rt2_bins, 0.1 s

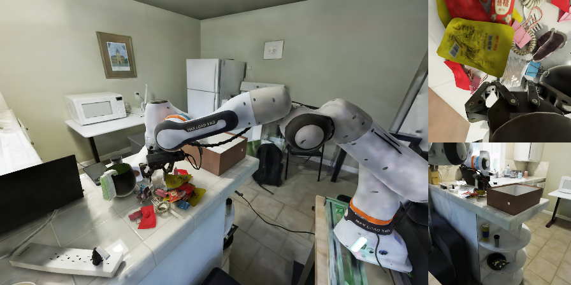R 767 285 13, 13 6 -99, 45 89 11, 56. Camera 262 676 471, 45 -79 -42, -86 -51 2

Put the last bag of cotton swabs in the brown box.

0 128 128 128 128 128 128 211
